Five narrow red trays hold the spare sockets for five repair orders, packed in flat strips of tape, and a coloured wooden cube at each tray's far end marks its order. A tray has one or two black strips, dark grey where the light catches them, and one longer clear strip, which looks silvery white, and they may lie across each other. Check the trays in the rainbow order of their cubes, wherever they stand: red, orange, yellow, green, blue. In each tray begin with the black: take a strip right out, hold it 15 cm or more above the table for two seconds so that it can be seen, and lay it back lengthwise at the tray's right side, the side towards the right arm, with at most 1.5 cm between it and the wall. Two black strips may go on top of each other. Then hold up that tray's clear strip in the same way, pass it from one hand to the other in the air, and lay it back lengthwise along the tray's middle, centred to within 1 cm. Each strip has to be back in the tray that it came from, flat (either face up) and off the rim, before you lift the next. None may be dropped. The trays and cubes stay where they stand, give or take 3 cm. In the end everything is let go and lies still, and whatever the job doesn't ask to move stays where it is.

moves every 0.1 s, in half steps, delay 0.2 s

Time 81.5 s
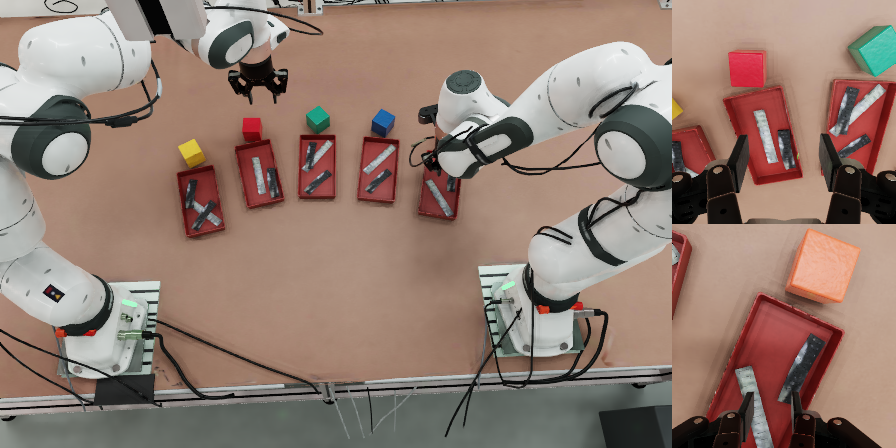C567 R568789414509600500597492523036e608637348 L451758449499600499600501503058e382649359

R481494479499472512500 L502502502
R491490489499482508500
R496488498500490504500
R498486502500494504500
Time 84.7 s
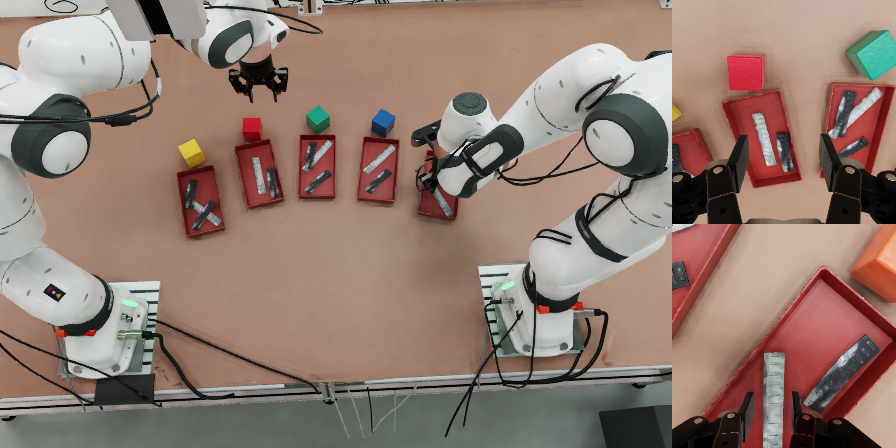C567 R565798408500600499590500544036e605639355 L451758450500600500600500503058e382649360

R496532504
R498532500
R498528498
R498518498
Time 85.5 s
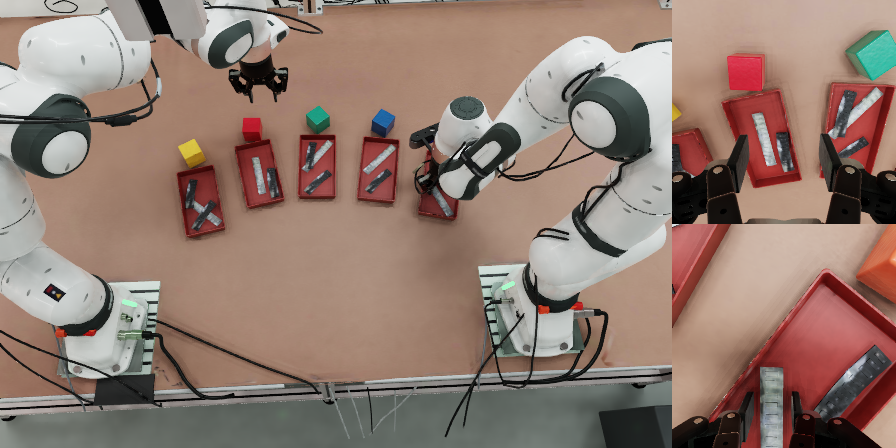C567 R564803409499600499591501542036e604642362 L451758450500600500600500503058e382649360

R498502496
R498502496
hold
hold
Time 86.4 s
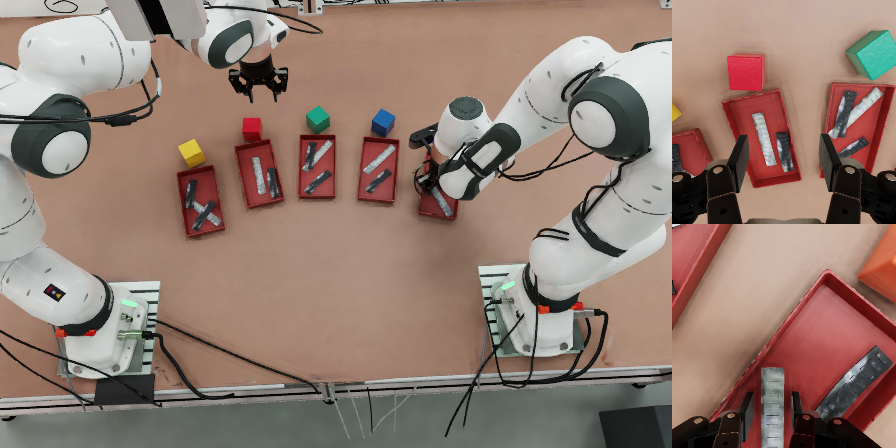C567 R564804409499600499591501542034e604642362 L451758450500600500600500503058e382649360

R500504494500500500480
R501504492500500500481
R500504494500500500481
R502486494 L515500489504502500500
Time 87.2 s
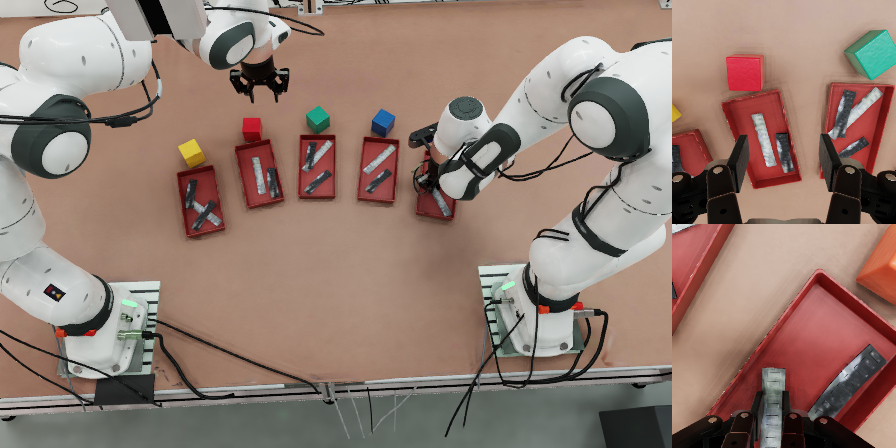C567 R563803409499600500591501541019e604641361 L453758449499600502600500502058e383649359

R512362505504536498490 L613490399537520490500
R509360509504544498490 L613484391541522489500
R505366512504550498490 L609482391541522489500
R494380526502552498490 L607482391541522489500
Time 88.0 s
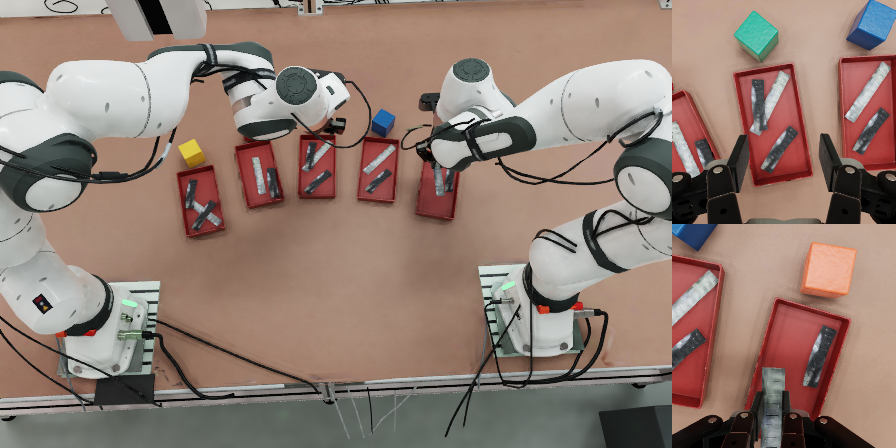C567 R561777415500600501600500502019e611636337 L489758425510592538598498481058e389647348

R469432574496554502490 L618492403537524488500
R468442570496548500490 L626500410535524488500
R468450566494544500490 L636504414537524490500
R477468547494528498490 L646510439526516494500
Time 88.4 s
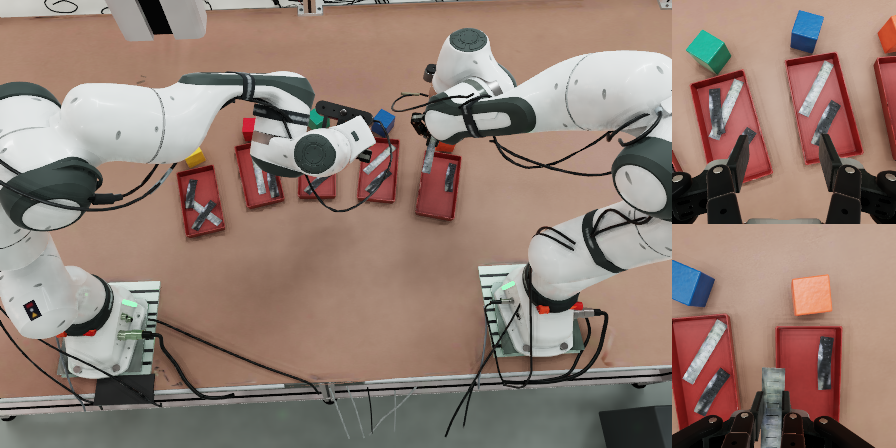C567 R557766425499600502597501474019e610636337 L505755410520581555595499468058e394648342

R486480527494516498490 L655514460518510495500
R495488512494506498490 L651520495510506497500
R502490504 L641524527
R504488502 L613530551
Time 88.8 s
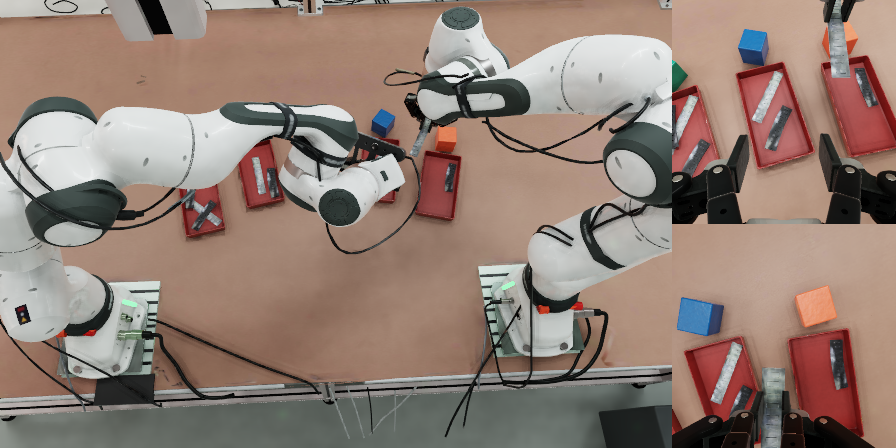C567 R553762431499600501592502460019e609636342 L524754399527572564592500460058e403653340

R504486502 L590530562
R504488502 L568528562
R502490502 L551522557
R502496500 L539518549494502504500
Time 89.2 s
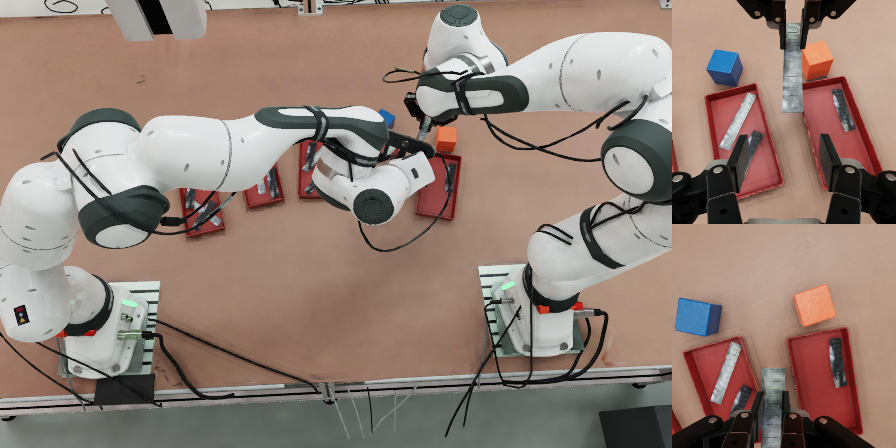C567 R553762432500600500591500459019e609637343 L540758407529569566592500460058e415664344

L534516538494502504500
L530516528494502502500
L527516520494502502500
L525518514492502501500
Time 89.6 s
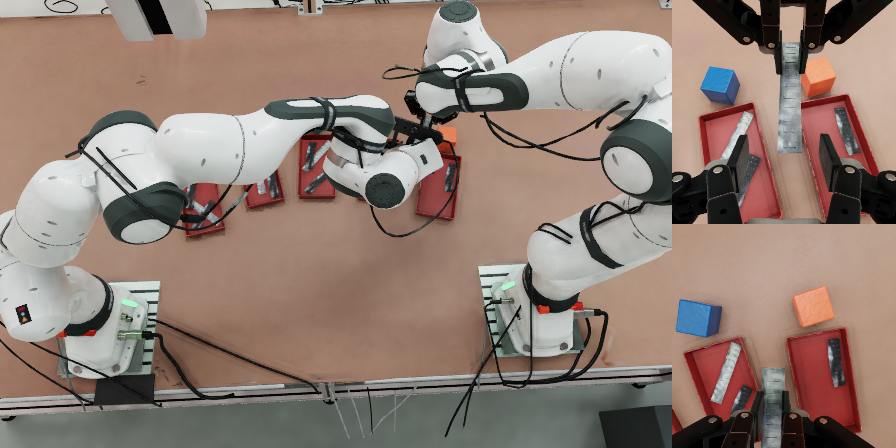C567 R553761432500600499591500459019e609637343 L544759415528569567592501460058e418670347

L523518511492502501500
L518516505492502501500
L514514499494504502500
L512512493494504504500
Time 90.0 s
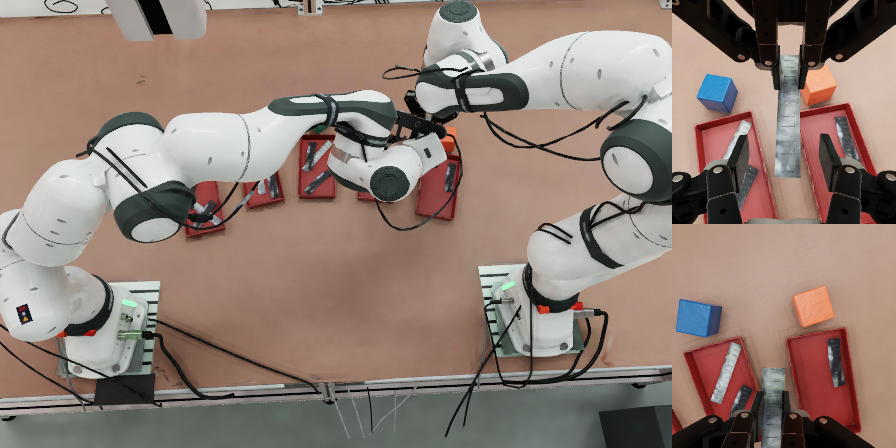C567 R553761432500600499591500459019e609637343 L546759419528569567592500461058e420673349

L511510489494504504500
L511510489494504502500
L509512489492502501500
L509510491494502502500
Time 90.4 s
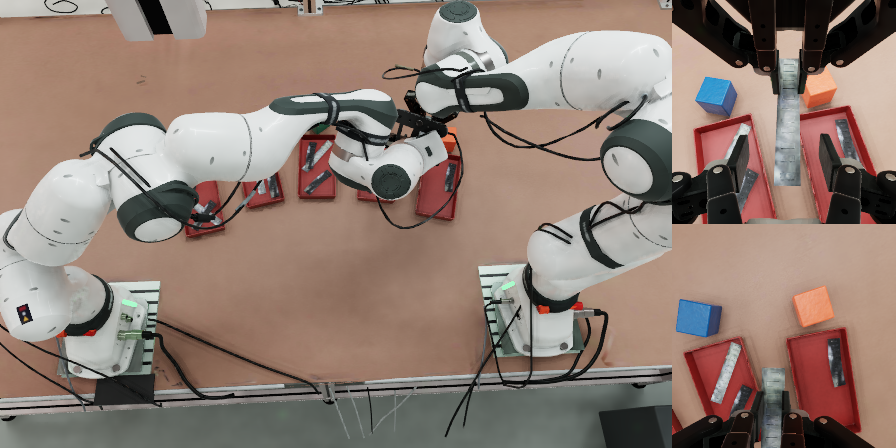C567 R553761432500600499591500459019e609637343 L546760420528569567592501460058e420674349

L506508492
L504504496
hold
hold
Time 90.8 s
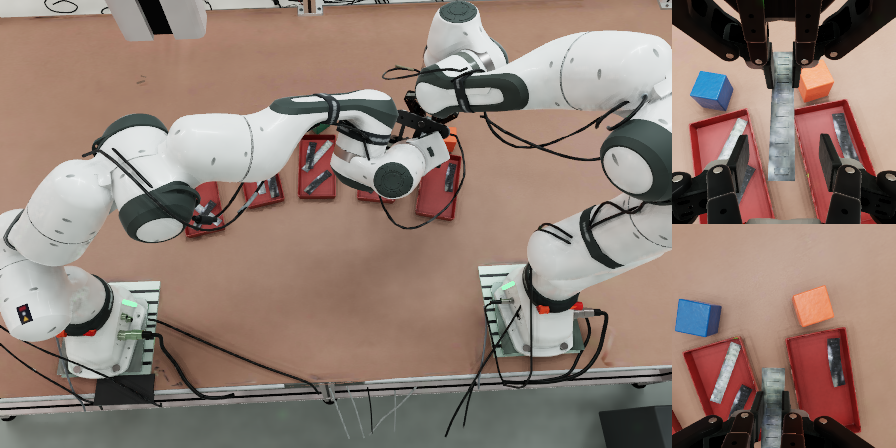C567 R553761432500600499591499459019e609637343 L547761418528571565592501460058e421675349

hold
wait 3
L500500500500500500460
L500500500500500500460
L500500500500500500460
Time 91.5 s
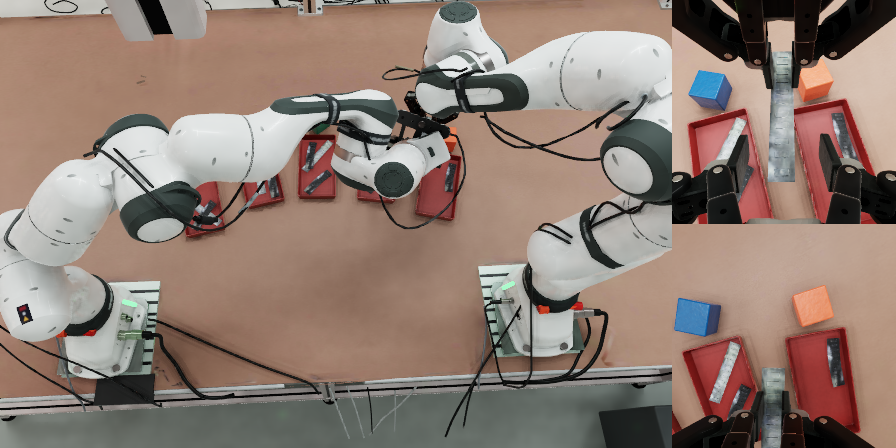C567 R553761432500600499591499459019e609637343 L548761418528571565592500460056e421675349

L500500500500500500462
L500500500500502500479
L500498498500502500480
L500498498500502500480
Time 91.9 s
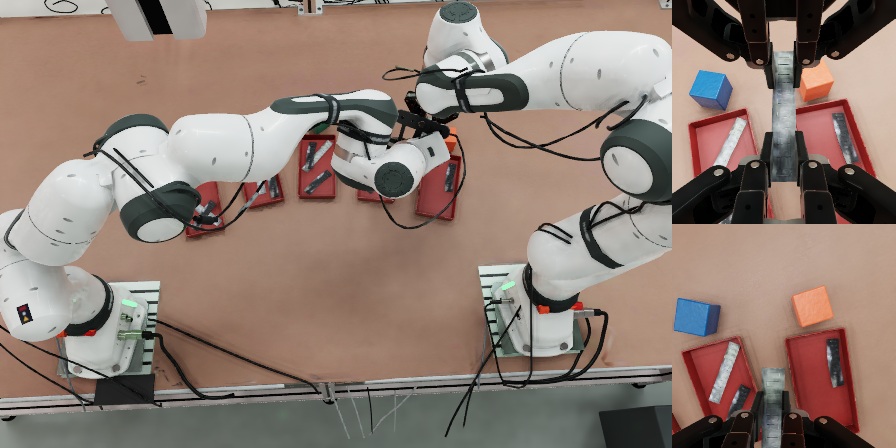C567 R553761432500600499591499460019e609637343 L547761419528571565592501460019e421675349

L500500498500500500480
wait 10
R498498500502502500526
R498498500502502500526
R498498500500502500526
R500500496500502500517
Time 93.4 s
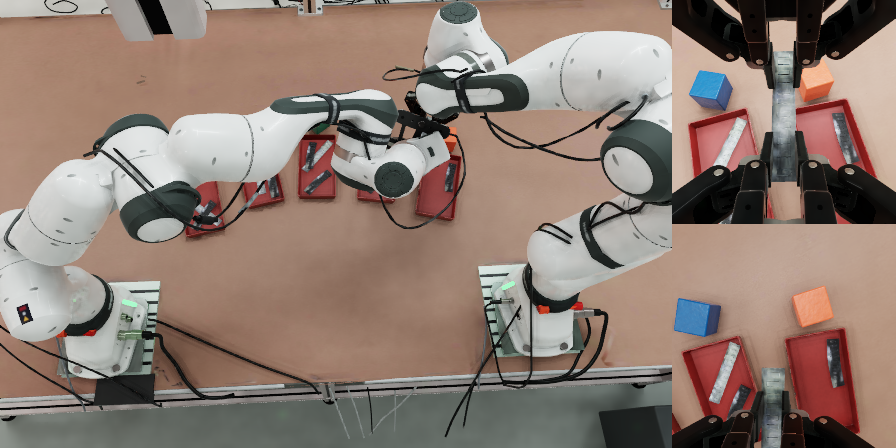C567 R553761432500600500591500460023e609637343 L548761418528571565591501460019e421675349

R502502494498502500505 L496500504
R502504494 L496500506
R502504494 L496500506
R502502496 L496500506
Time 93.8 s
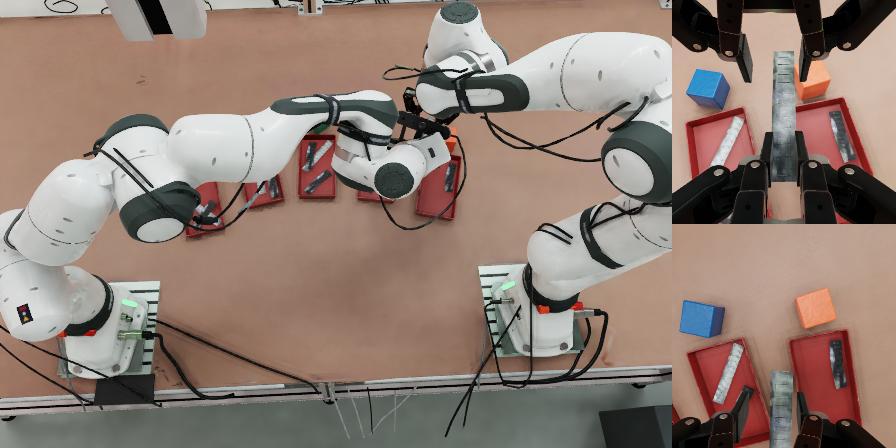C567 R553761432500600501591501459045e609636342 L548761418529571564591500459019e421675349

L496500506
L496500506
L498500504
hold
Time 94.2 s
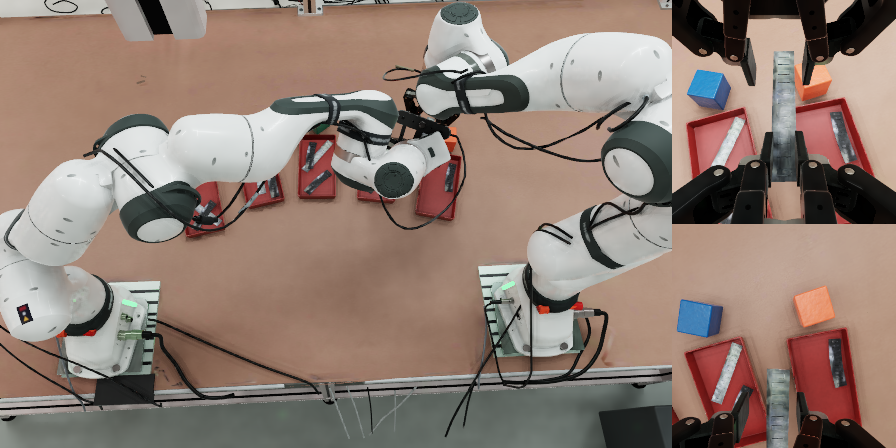C567 R553761432500600500591500459045e609636342 L548761418528571564591500459019e421675349

hold
hold
R506476506
R509454515
R528432538500496500500
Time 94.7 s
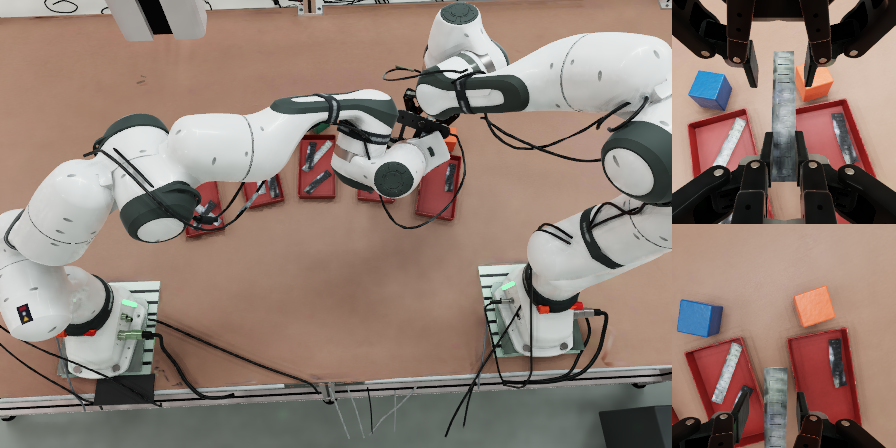C567 R553761432500600500591500459045e609636342 L548761419528571565591500460019e421675349

R544416563500490500500
R567432586500482500500 L509514491496496494490
R586454602498476500500 L519528483493492490490
R599478612498472498500 L538554466487486479490
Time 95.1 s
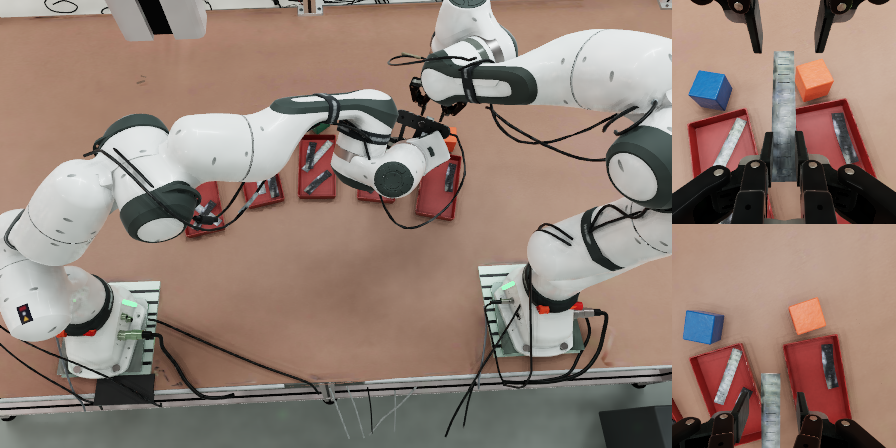C567 R557753436500600501591500459045e610636340 L548761419528571565592500460019e421676349

R605494617498470498500 L559576454484482471490
R605506623498468496500 L580596443480478463490
R602510627496468496500 L592608442479474459490
R602512631496468494500 L589616450480476461490
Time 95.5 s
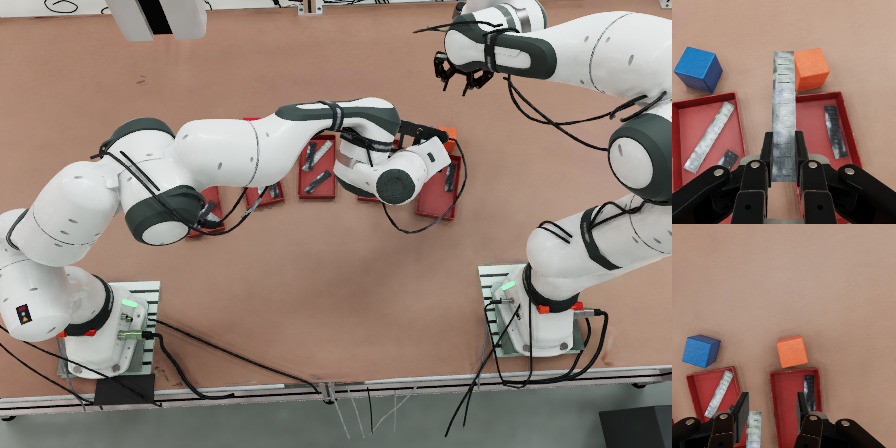C567 R571746448498600502595503469045e612636342 L550768414529573562594491467019e423679349

R602512633494468494500 L583620459484478463490
R604512633496468494500 L568608474490486473490
R604512633496468494500 L553594485495492482490
R606512633496470494500 L542570495499498488490
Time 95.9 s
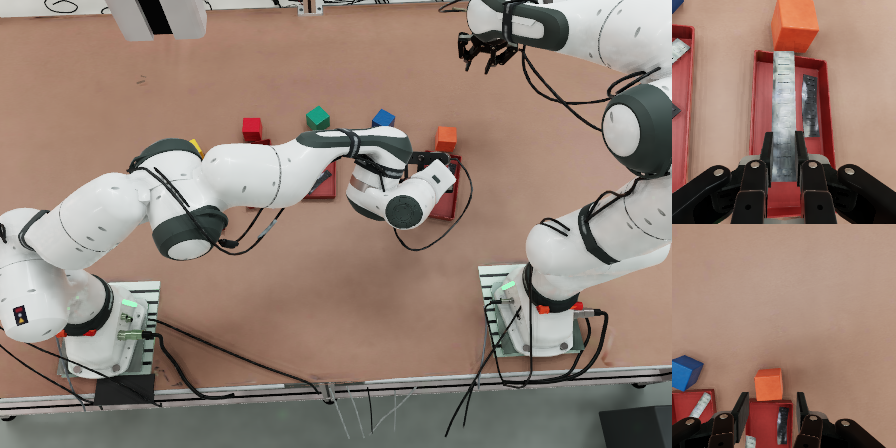C567 R586744463498600502598503482045e614638351 L559785405533574559594473481019e430692347

R606512631496470494500 L534552502501500488490
R595514616494472494500 L528534504501500490490
R584516603494476494500 L522526503501500492490
R557520576494482494500 L520514501502500492490
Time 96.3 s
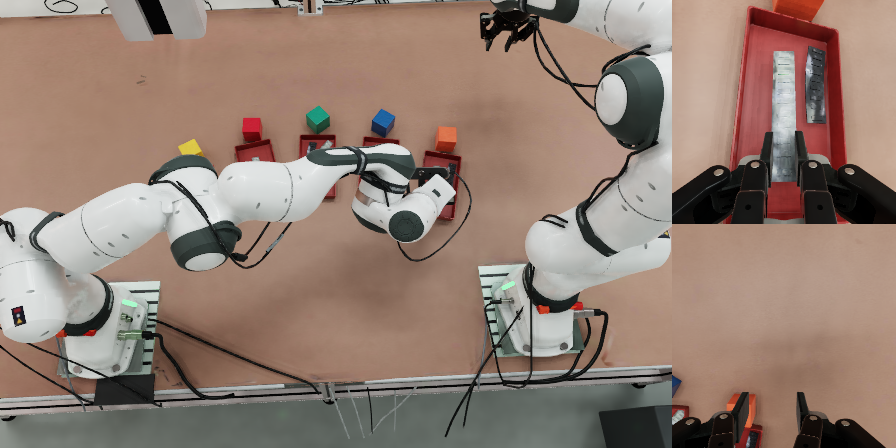C567 R600743478498600502600502494045e615640362 L562797404534574558594469484019e433704347

R535520554496486494500 L518506499502500492490
R522522535496490494500 L518500499502500492490
R516520525496492494500 L516498499500500494490
R517518521496492494500 L516498499500502494490
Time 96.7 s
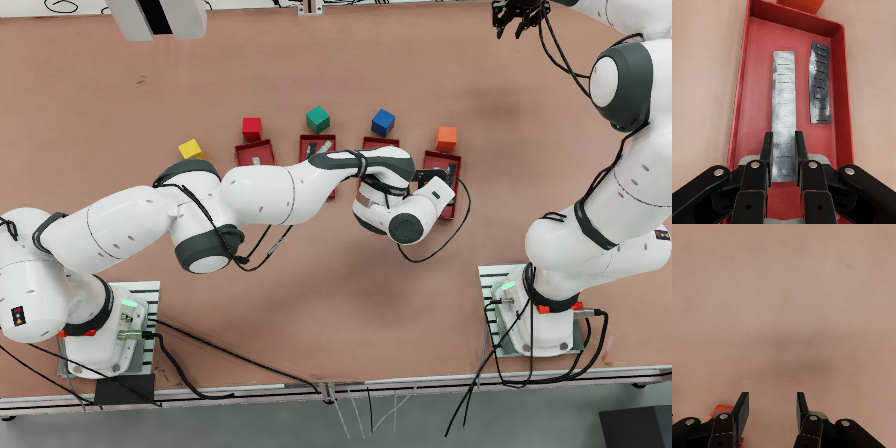C567 R606743487498600501600502500045e617644370 L563800404534573558594469484019e433707347

R517518521496492494500 L514500499
R513520521498494496500 L512504499
R509518517 L508504501
R505512510 L504504500
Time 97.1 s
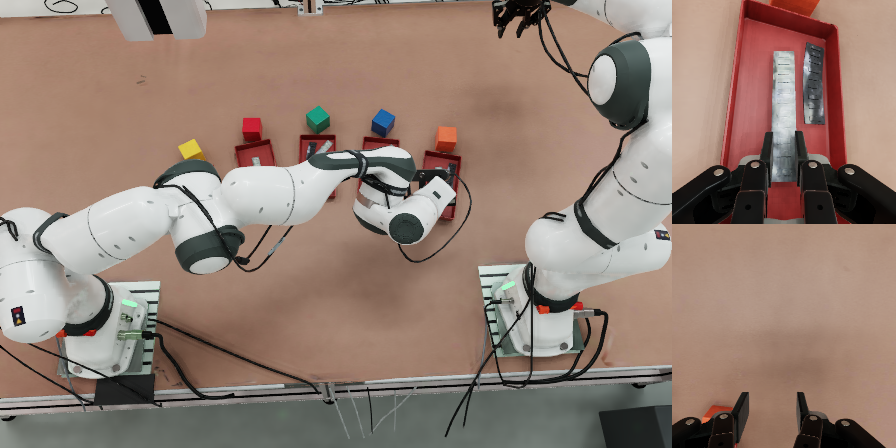C567 R607743488500600501600500502045e617644371 L564799404536573558593467484019e433708347

R504502504
R502496500
R500492496
R498494494
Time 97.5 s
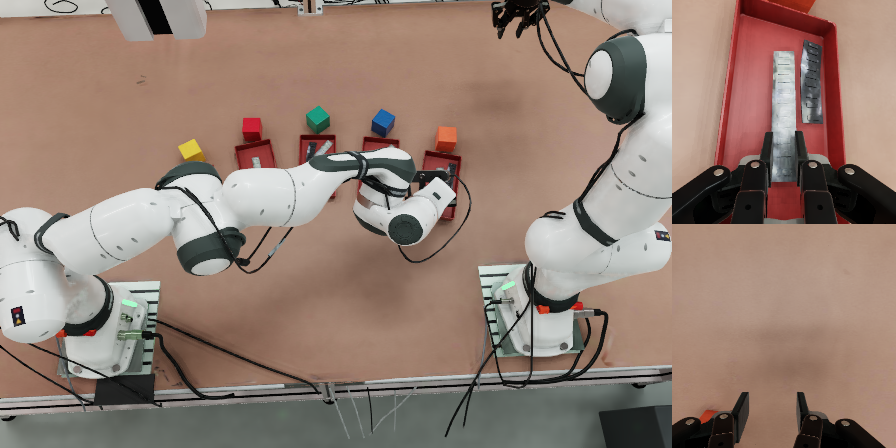C567 R608746490500600500600500503045e617646375 L565800404537572558593466483019e434709347

R498496494
R501496492
R501496492
R501496492
R501496492
R501496492
R501498492
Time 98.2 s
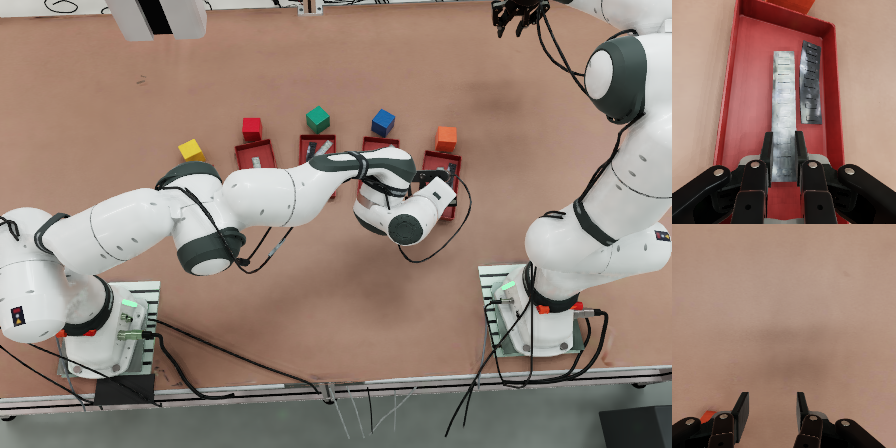C567 R608745491500600500600500503045e617646374 L565800404537572558593466483019e434709347

R501500492
R500502494
R500502496
hold
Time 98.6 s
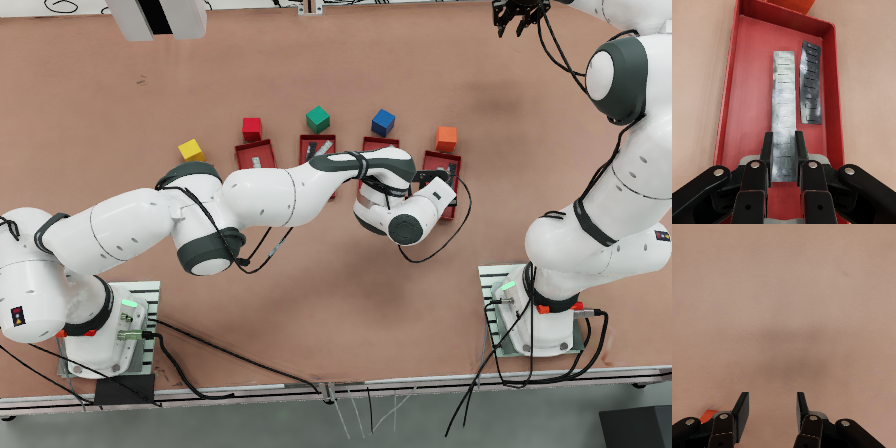C567 R608745490500600500600500504045e617646374 L565800404537572558593466483019e434709347

hold
hold
hold
L500498500500500500514
L500496498500500500507
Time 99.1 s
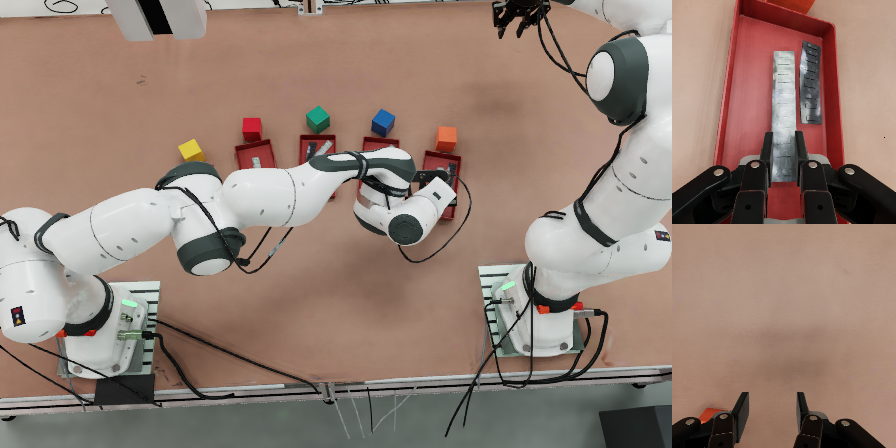C567 R608745489500600500600500504045e617645373 L565800404537572558593466483019e434709347

L500496498500500500507
hold
L500478498
L500458500
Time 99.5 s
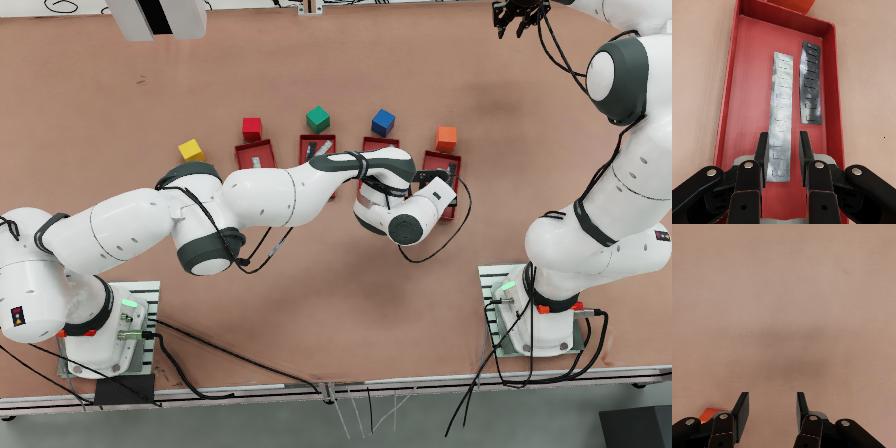C567 R608745489500600500600500504045e617645373 L565800404537572558593466483026e434709347

L496422498498502504500
L490392497494504508500
L438400490489506513500
L387418485483508519500
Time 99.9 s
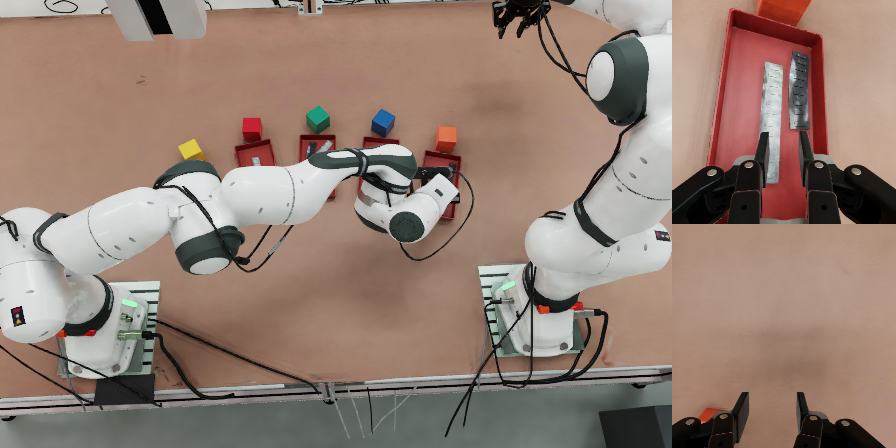C567 R608745489500600500600500503045e617645373 L567792405539571559592465482026e432703347

L337458478479508523511
L308484468476512525511
L294498461476512525510
L292502455477514523500
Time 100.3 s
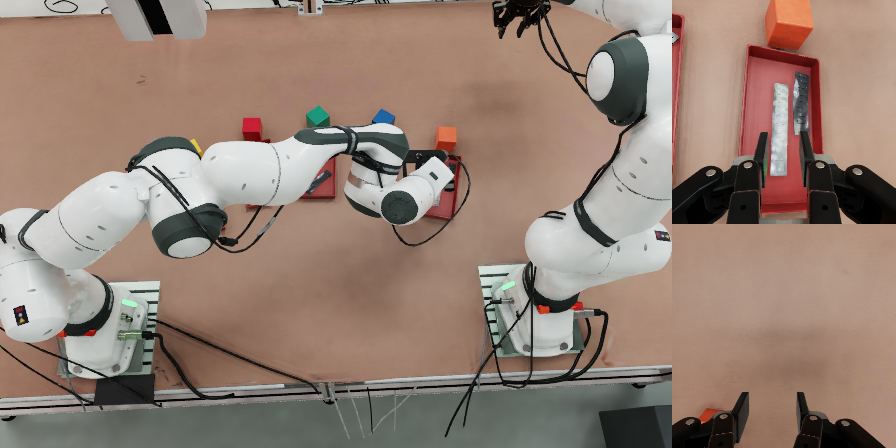C567 R609745489500600500600500503045e617645373 L556782405536575555593468482032e427688349

L297500453477514523500
L303496454479514521500
L306492456479514519500
L310488458479514517500
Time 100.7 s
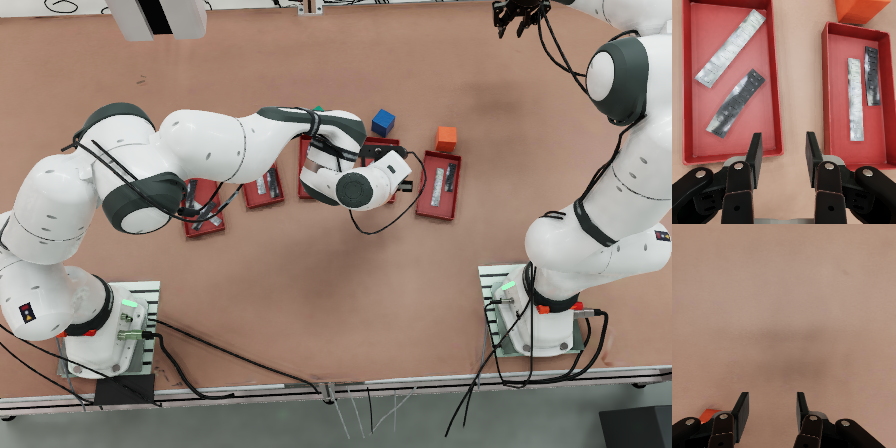C567 R608745490500600500600500503045e617645373 L529784402531584545595476481037e414667350

L314486460481514517500
L316484462481514517500
L320482465481514517500
L324482465483514515500
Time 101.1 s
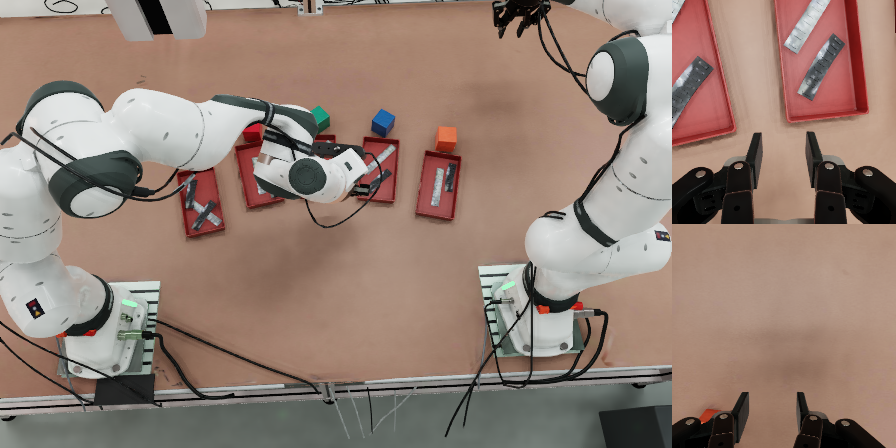C567 R608745490500600500600500503045e617645373 L502785399525590536596482478037e400655350

L326480469483514515500
L326480469485514513500
L327478471485514513500
L327476473487514511500
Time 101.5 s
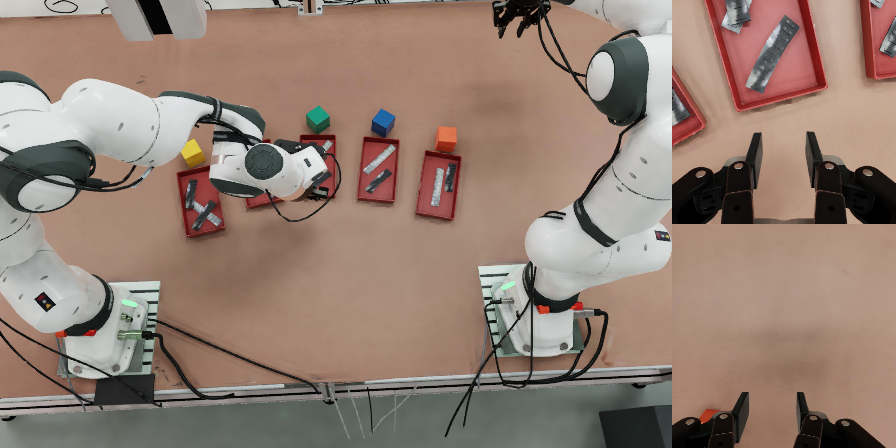C567 R608745490500600500600500503045e617645373 L476785395518595525596488474037e387646347

L329476475489514511500
L329474477491514511500
L331474479491516513500
L333474479491516513500
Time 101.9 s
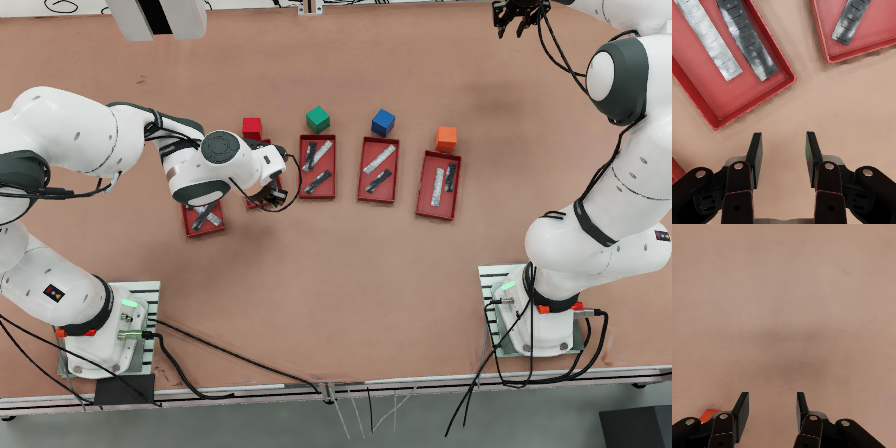C567 R608745490500600500600500503045e617645373 L451786391512598514595492471037e375639338

L335476480489514513500
L339478480489514513500
L361494479489514511500
L383508483489514509500
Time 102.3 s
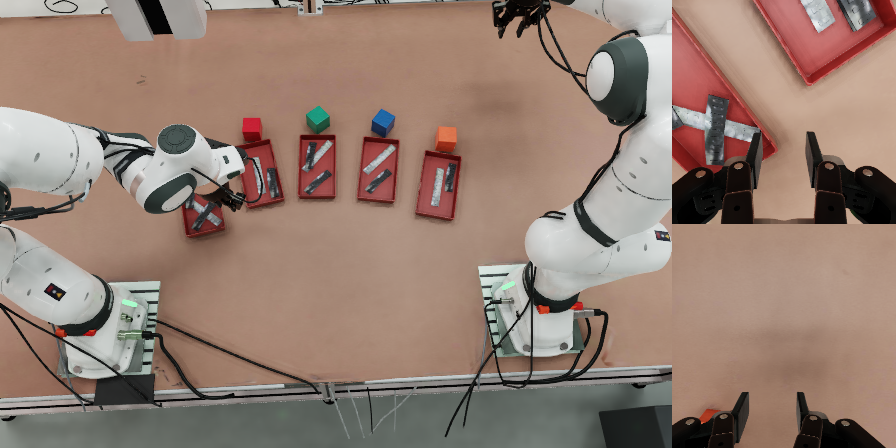C567 R608745490500600500600500503045e617645373 L424786388505600506594498466037e366636327

L421516489492512505500
L446520495494510504500
L476508502498508502500
L495500510500506500500
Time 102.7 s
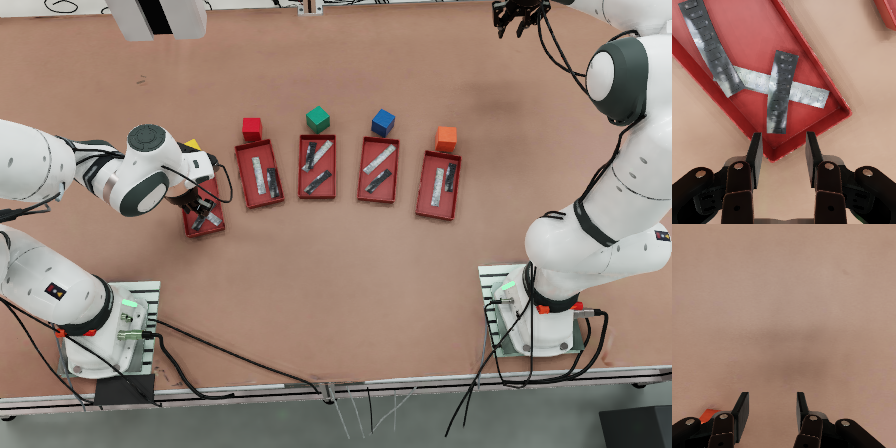C567 R608745490500600500600500503045e617645373 L405789385499600501593501463037e361636322

L505496514500506498500
L509494517502508498500
L509494517502508498500
L509494517502506498500
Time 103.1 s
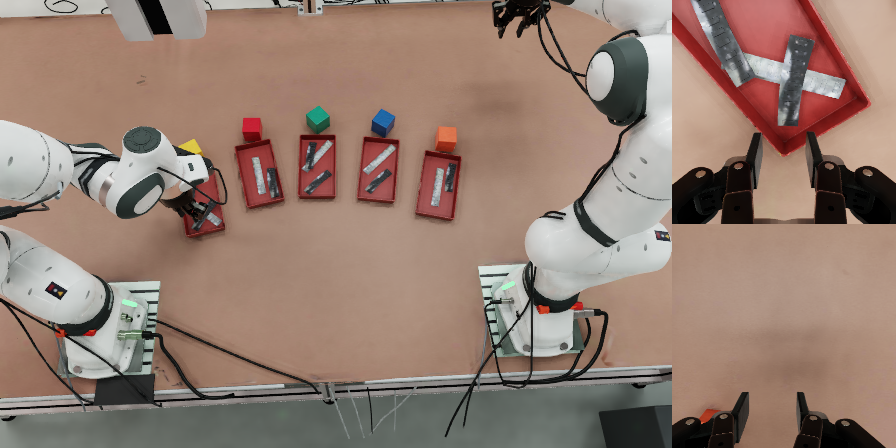C567 R608745490500600500600500503045e617645373 L403790383498600499593501462037e361636322

L509494515
L509494513
L507496508
L506498502
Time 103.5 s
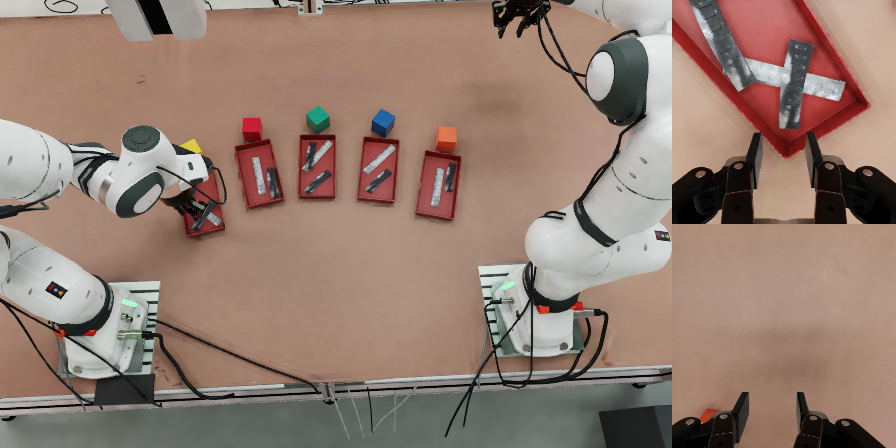C567 R608745490500600500600500503045e617645373 L403790385499600500592501460037e361636322

L504502498
L502502496
L500502498
hold
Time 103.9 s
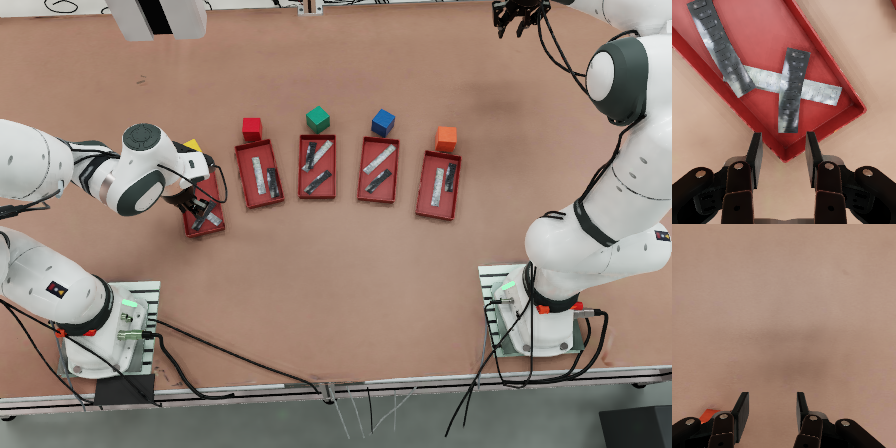C567 R608745490500600500600500503045e617645373 L404789386499600501591501459037e361636322

hold
hold
L500502498
L500502498
L500502498
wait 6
